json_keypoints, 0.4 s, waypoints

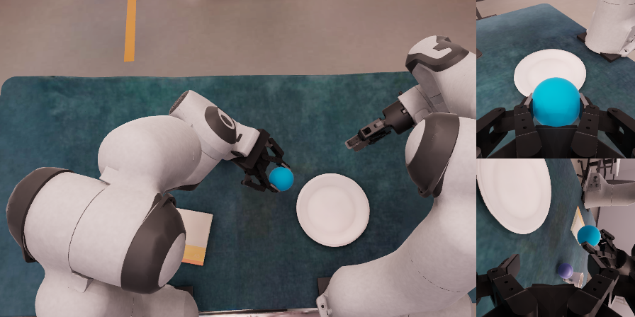R 378 -272 138, -35 80 -49, -20 45 87, 85. L 306 -76 133, -39 -69 -61, -85 52 -4, 50. Camera 29 45 1151, 31 -2 -95, -6 -100 0
{"right": {"points": [419.9, -367.8, 196.6, 388.2, -295.5, 92.1, 367.5, -248.5, 183.6]}, "left": {"points": [353.5, 6.7, 206.2, 276.5, -58.0, 132.1, 335.8, -94.3, 134.8]}}

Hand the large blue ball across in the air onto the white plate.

{"right": {"points": [401.1, -333.8, 226.4, 398.0, -253.5, 123.0, 396.2, -203.4, 215.0]}, "left": {"points": [403.6, -12.8, 207.3, 357.3, -104.6, 143.7, 385.1, -114.3, 144.3]}}
